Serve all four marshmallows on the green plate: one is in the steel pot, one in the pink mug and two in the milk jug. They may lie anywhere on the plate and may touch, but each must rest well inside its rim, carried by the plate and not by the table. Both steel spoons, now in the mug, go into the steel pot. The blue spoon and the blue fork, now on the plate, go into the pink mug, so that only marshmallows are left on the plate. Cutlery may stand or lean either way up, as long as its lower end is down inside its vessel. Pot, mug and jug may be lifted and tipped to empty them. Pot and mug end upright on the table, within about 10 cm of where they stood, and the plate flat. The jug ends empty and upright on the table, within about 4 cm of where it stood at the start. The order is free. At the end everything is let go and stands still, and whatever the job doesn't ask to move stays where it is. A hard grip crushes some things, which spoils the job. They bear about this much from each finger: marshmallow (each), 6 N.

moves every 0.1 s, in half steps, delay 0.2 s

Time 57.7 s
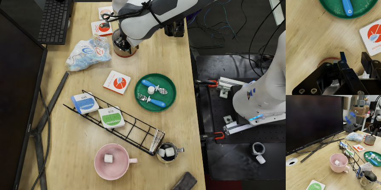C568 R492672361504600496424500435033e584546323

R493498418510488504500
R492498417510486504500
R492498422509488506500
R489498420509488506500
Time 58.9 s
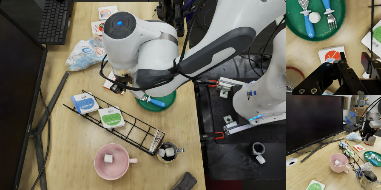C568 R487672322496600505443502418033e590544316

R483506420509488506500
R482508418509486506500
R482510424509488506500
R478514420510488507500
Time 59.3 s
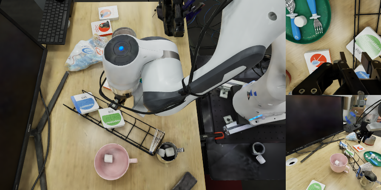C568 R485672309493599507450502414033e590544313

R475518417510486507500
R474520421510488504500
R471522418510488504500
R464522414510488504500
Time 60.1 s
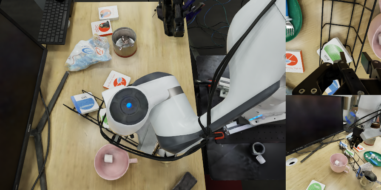C568 R483674283486598511465505407033e587546307

R458534417509488506500
R458536423509490506500
R458536431509490506500
R461534440507492504500
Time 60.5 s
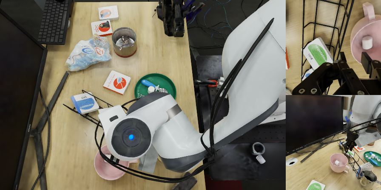C568 R481676271482598512472507404033e583548303

R466528458506496503500
R467528468506498503500
R467530476506498503500
R469532478506498503500
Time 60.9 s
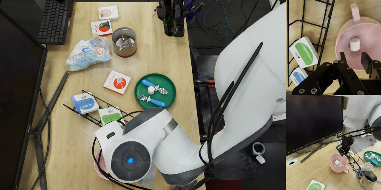C568 R479679264481597513477508403033e580550300

R471532478504498504500
R471532478504498504500
R474530478
R474530478
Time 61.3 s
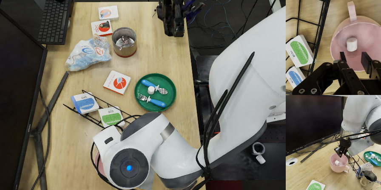C568 R478681262479597513479509403033e578552298

R474528481504500504500
R476524485
R477520489
R477516492
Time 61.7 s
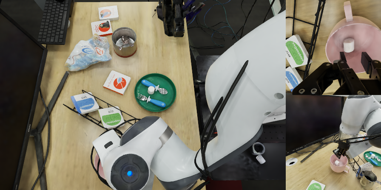C568 R477683260479597514480509402033e576553297

R479514493
R480514495
R487512496
R492508500
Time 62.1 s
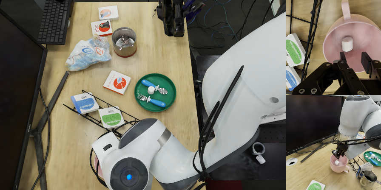C568 R475684259478596514480510403033e575554296

hold
hold
R503494503
R504494501
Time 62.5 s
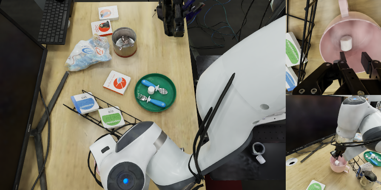C568 R474686259477596515479510403033e573555295

R504496501
R506496503
R506496503
R506496503
R506496503
R506496503
R506496503
R506496503
R506498503
R506500503
R506500503
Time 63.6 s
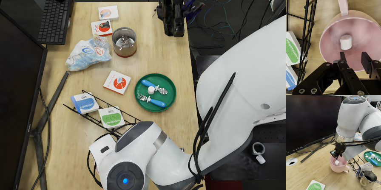C568 R474685259477596515479510403033e573555295

R506500503
hold
hold
hold
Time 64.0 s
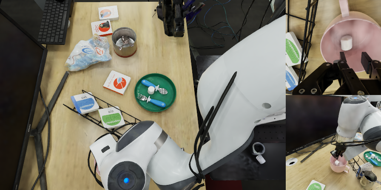C568 R474685259477596515479510403033e573555295

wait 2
R494522503500498497500
R490542504
R485564507501498496500
R477582509500496494500
R470586505499496496500
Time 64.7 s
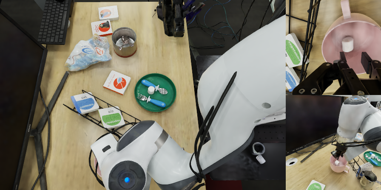C568 R475687260479596516479512403033e572556295

R460584501497494497500
R458574498497494500500
R458566495496494501500
R459562493496494501500
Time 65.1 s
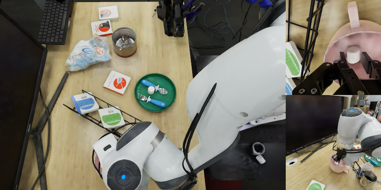C568 R475697263482597517480514403033e568560293

R460560495494496503500
R463546495496496504500
R467534493496496504500
R470526493497496503500
